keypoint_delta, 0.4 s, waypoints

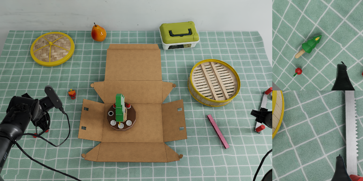R 502 750 292, 27 82 50, 91 -4 -42, 42. L -359 731 294, -25 92 29, 54 38 -75, 35. Camera 851, 0 88 47, 100 0 0

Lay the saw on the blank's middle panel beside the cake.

R532500515497506492487511492 L507486459539493548510487530
